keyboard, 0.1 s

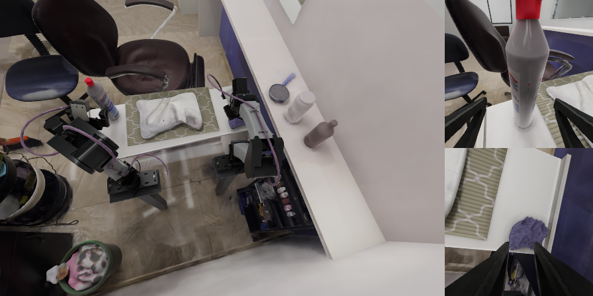R 146 775 526, 0 90 43, 87 -21 45, 34. L -450 740 470, 5 20 98, 100 1 -5, 88. Camera 888, 11 91 39, 99 -12 0

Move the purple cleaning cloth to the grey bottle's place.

R> a3 r18 w8 e3 j2 L> a2 r16 s5 k1 j1
